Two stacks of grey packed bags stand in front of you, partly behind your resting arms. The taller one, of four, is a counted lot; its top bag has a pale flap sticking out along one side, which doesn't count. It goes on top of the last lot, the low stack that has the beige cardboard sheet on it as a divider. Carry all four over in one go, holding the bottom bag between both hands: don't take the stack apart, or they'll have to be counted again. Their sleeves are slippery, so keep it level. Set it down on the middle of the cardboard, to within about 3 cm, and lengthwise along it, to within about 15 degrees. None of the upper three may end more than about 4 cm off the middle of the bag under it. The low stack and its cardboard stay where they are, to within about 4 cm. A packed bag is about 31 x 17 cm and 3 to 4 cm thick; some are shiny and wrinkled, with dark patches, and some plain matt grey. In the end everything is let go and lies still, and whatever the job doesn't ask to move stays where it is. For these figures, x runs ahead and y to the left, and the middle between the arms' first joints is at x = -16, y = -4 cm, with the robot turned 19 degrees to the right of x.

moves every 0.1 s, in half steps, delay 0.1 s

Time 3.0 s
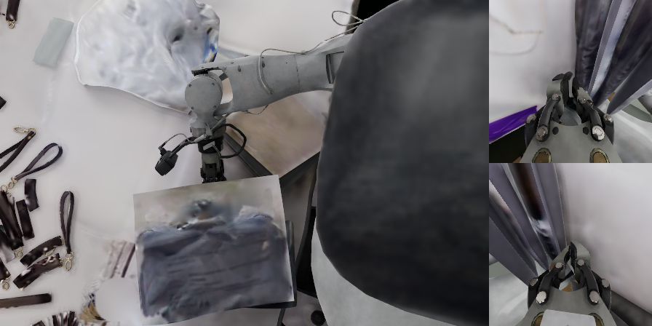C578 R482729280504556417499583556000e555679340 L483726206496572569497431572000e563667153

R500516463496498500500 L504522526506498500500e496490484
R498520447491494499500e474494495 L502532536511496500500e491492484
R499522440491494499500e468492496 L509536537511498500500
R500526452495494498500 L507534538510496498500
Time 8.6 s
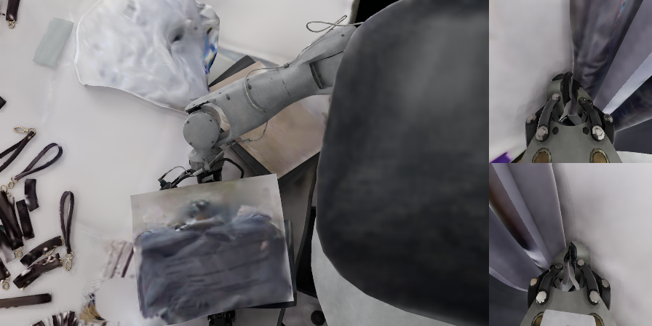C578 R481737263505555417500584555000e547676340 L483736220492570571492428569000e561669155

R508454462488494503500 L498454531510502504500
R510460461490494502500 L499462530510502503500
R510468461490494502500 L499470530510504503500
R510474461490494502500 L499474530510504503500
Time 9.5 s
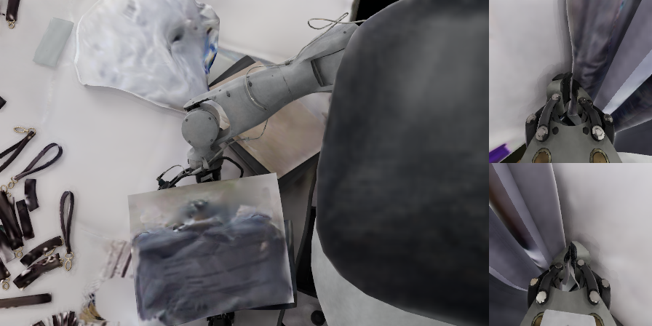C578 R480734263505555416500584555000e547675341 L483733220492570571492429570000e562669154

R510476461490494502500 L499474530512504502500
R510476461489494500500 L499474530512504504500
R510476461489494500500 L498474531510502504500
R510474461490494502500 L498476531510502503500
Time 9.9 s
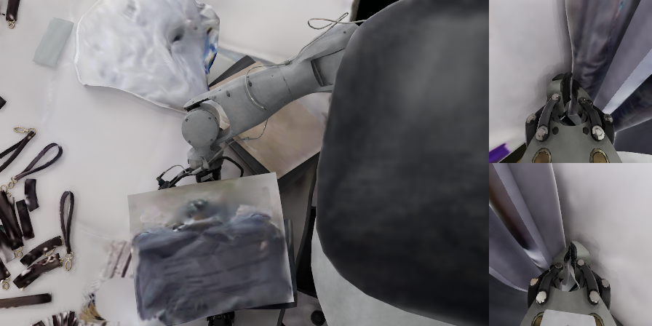C578 R481734263505555416500584555000e547675341 L483733221493570571493429570000e562668154

R510474461490494502500 L499476530510502503500
R510474461490494502500 L499476530510502503500
R510476461490494502500 L499476530510502503500
R511470463490494502500 L500470532510504504500
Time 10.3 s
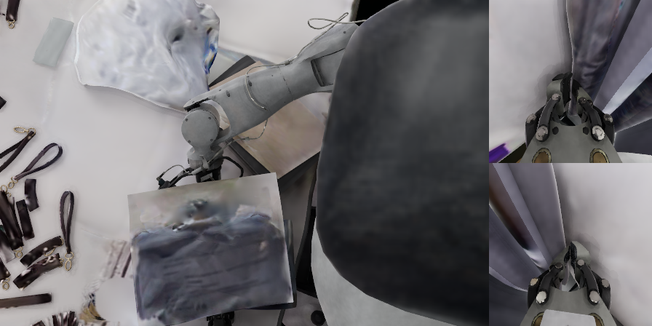C578 R481734263505554416500584554000e547675341 L483733220492570571492429570000e562668154

R512464465491494504500 L501466534511504506500
R515452468489492505500 L502454536509504507500
R516446470490492506500 L502446538509504507500
R518436475490492506500 L504434542509506507500
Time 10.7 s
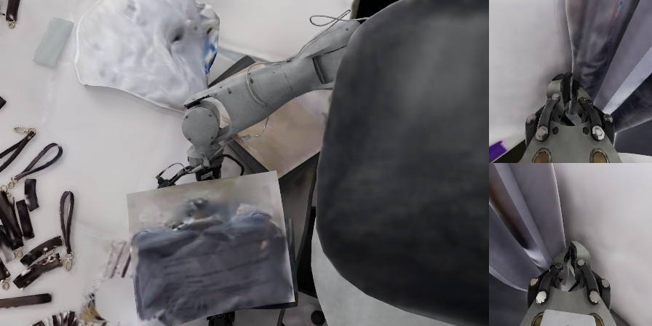C578 R481731264505555416498584555000e548675343 L483730221492570571493429570000e563668154

R520428479489492505500 L508426542509506507500
R526426489491492504500 L510422552509506507500
R530428499491494504500 L513424557509508507500
R537440511490498502500 L517434569510512504500e488500492
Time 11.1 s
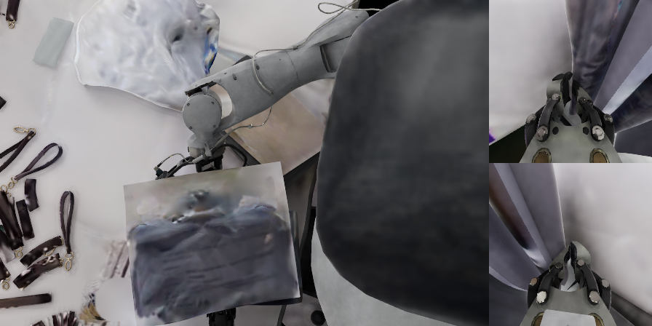C578 R482721268504554416496584554000e551672348 L484721225491570571496429570000e564667153

R543452521491500499500e540478544 L521446578510514503500e478504494
R546468529493504499500e549474545 L520458587510516503500
R545480531494506500500 L519464589510518504500
R543490537496510502500 L517478584508518503500
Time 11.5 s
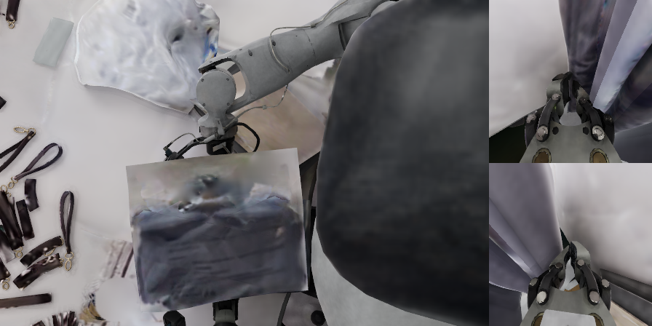C578 R488714275500551414497586551000e560668357 L488714238496568573502427568000e560668153

R534500551500514500500 L513490575503516501500
R538498545498516501500 L512492577503518501500
R535498544497520499500 L513492581503522501500
R539498543499520498500 L514494583502524499500
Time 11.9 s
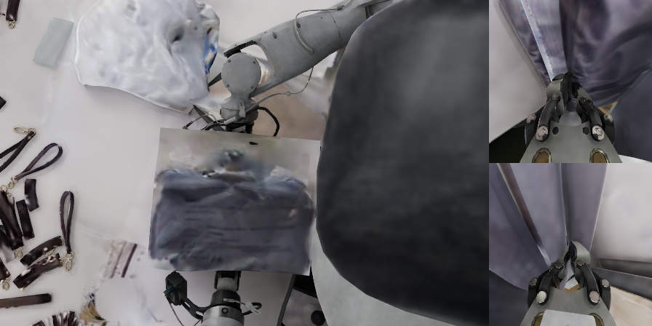C578 R495713284491550414503586550000e572662363 L490713252504567574510426567000e551673157

R538498541500520500500 L513494585503524501500e424522531
R539496538500520500500 L515494585503524501500e425518533
R540496535497520499500 L518496581502524499500
R540494534497520499500 L519496583502524499500
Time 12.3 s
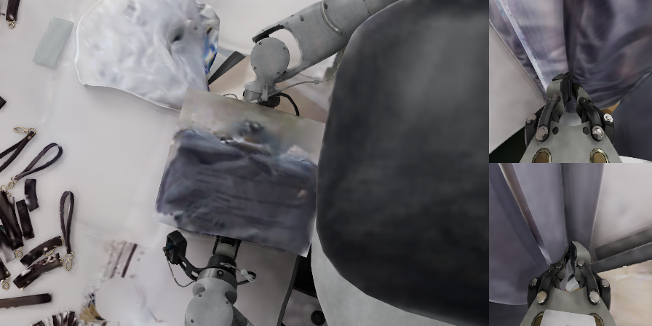C578 R501714293477551417511586550000e584652369 L492712268515567572521426564000e537678164

R539494532497520499500 L521498584502524499500
R539492532497518499500 L523498583502524499500e429506555
R538492530496518500500 L525498583502526499500e429500553
R537490526496518502500 L525502578501526497500
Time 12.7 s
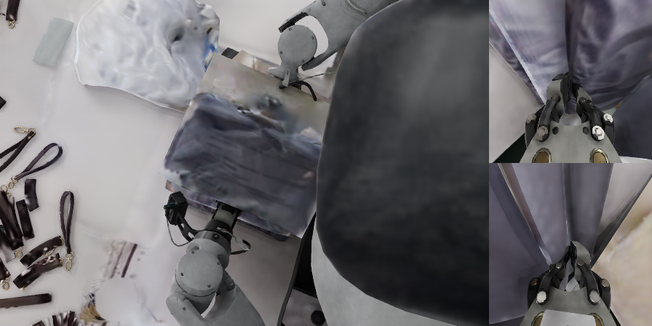C578 R507715303463552423520586548000e590637375 L494712283525567570530426560000e525680175

R537486526496518502500 L525502578501526497500
R536484524496518500500 L527504577499524498500
R535486522494516500500 L529504577499524498500e442484569
R532484520494516502500 L532506578499526498500e442476569
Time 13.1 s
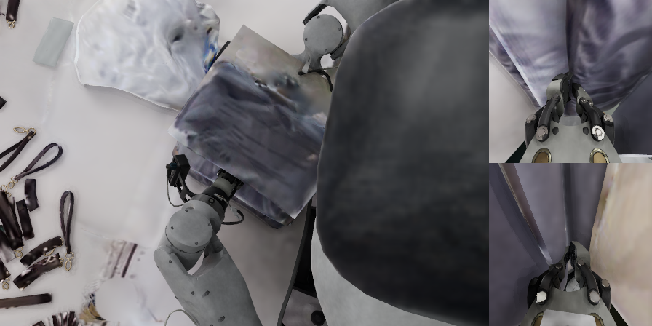C578 R513715313451552430528585544000e588620378 L496711298536566566539425554000e514679188

R528484521494518502500 L531510576498526501500
R525484518492514501500 L532512573497522499500
R517486510492510501500 L533514564497518497500
R505484502493508505500e486484502 L529516544495514498500e477476550
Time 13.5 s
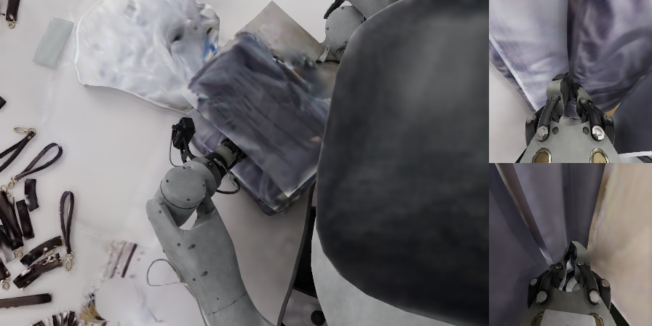C578 R519716322443554438535584540000e584610379 L499710313546566560547425547000e504674202

R499486498491506506500e490496502 L529522534496512500500e478478537
R493488494491502506500 L527528528496510500500
R488486492492502507500 L528530525496508500500
R481482486491502510500 L527530519495506498500
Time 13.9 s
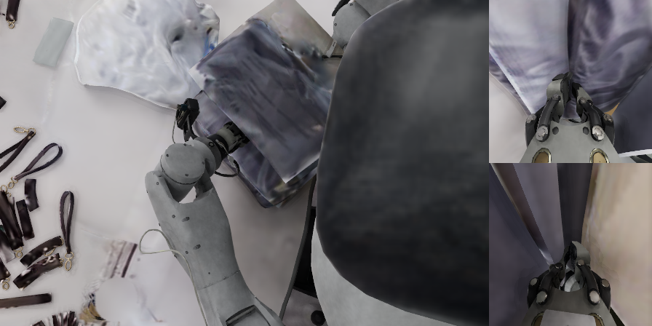C578 R522719326441555441539583539000e583609379 L501710320549566557549425544000e500670210

R479482480490502508500 L526534511495504498500
R476482477489500509500 L526538505495504498500e495494509
R474482474489498511500 L525540503495504498500e493492505
R472480473492498512500 L523546497494504500500
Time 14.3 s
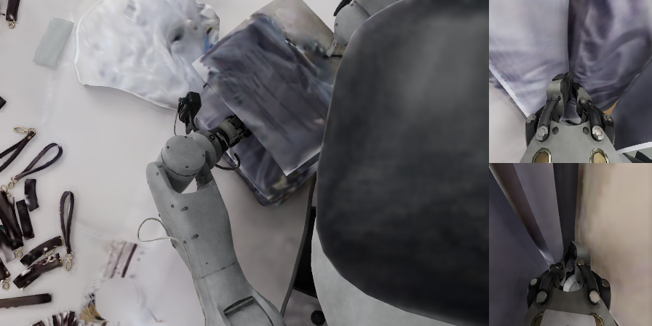C578 R523722328441556442541583538000e584611379 L502711324551564557549424542000e499668214

R469474472492498512500 L522542495494504500500
R467472472490498513500 L524542495494502500500
R469474472490498513500 L526546494491502499500
R470472473492500512500 L527544493491502499500
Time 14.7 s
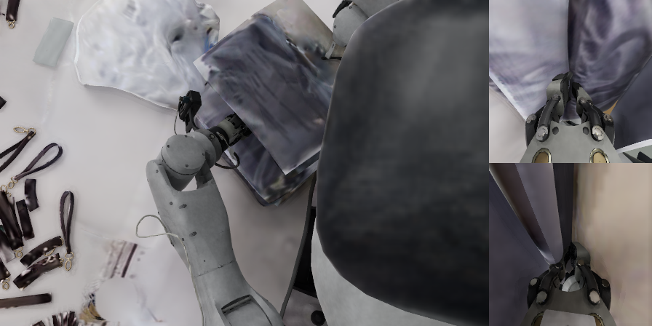C578 R523724328441556442541583537000e585613379 L502712324551564557550424542000e498667214

R470468473492500512500 L527542491493504499500
R469466472492498512500 L527542491493504499500e503502501
R467466472492498512500 L526540489491504499500e502502499
R467466472492498512500 L525542488491504499500
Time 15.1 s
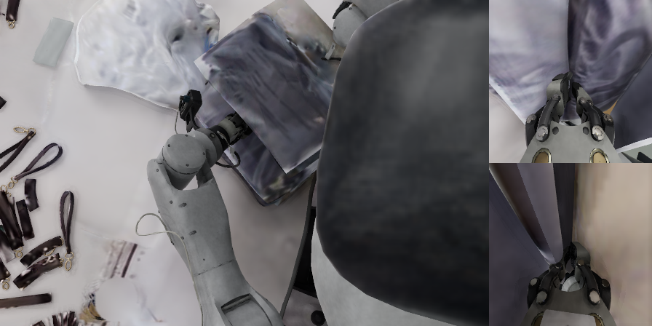C578 R523724328441556442541583538000e585614379 L502712325551564558549423541000e498667215

R500500500500500500500 L500500500500500500500
hold
R497496499 L500496494
R497496497 L499496492
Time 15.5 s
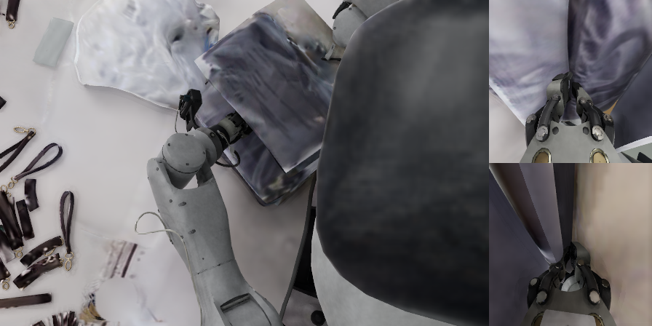C578 R523725328441556442542583538000e585614379 L502712325551564557549424541000e498666215

R497496497 L500498494
R497496497
R497496497 L504498500
R497496497 L504498500
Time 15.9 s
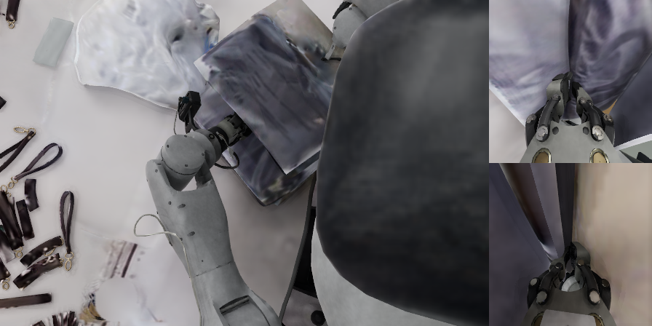C578 R523725328441556442541583537000e585614379 L502712324551565557549424542000e497667214

R497498499 L502496499
L499496498
L494496496
L491496493
L486496493
L486498493
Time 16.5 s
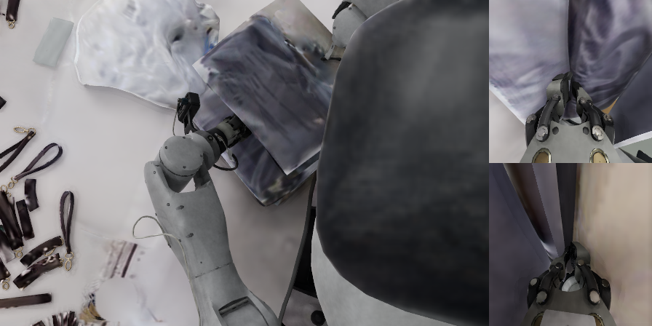C578 R522724328440555442541583537000e585614379 L501712323551565556549424542000e497666213

L487498494e484490492
L486500493e484490492
L484504492
L486502493
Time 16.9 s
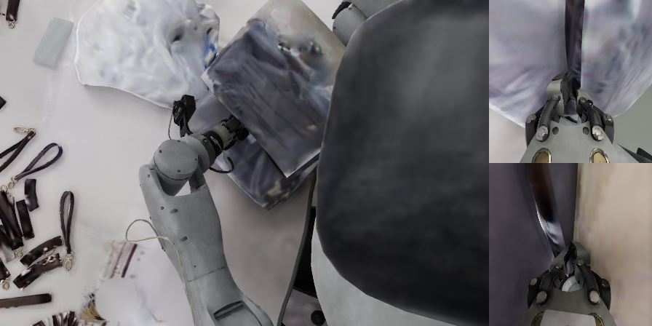C578 R522724328440555442541583537000e585614379 L499712322552564557549424542000e495665212

L486502493
L486502493
L488502496
L490500497
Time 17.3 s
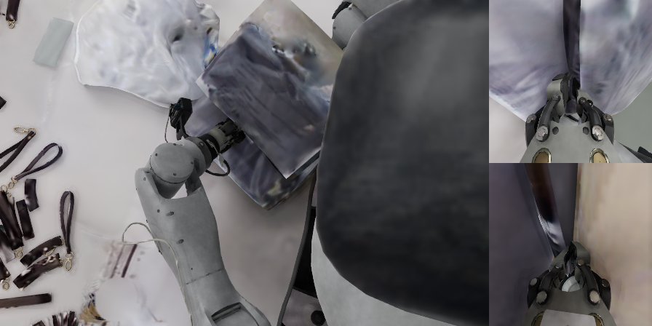C578 R522724328440555442541583537000e585614379 L497713320552564557550424542000e494665211

L493498499
L496496500e490494496
L496498502e490494497
L497500499
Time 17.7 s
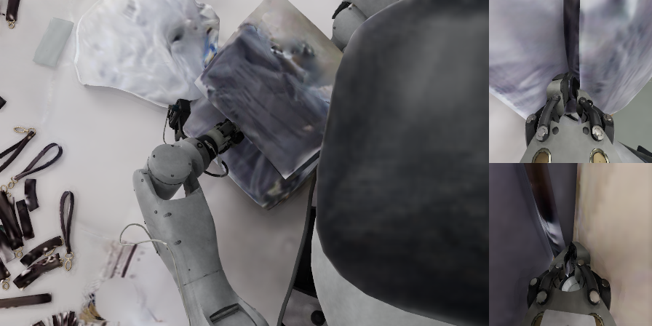C578 R522724328440555442541583537000e585614379 L496713320552564557549424542000e493664211

hold
hold
hold
hold
L497500499
